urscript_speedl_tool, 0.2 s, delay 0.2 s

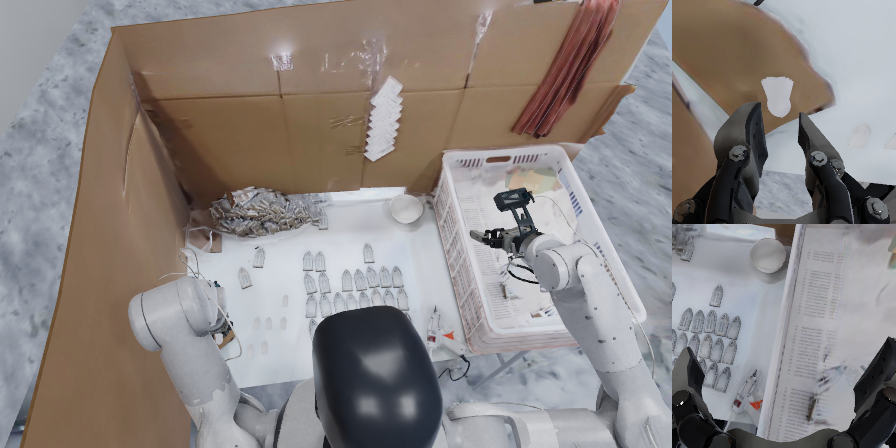R 380 830 545, -21 60 77, 97 2 25, 126. L -362 1174 393, -11 99 2, 98 10 19, 25. Camera 1214, -1 83 56, 100 1 0

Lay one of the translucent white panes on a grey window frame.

speedl(in_tool([0.000, 0.000, 0.000, 0.00, 0.00, 0.00]), a=5) # right
rq_move(0) # right
speedl(in_tool([-0.131, 0.163, 0.015, -0.20, -0.11, -0.12]), a=5) # left
rq_move(190) # left
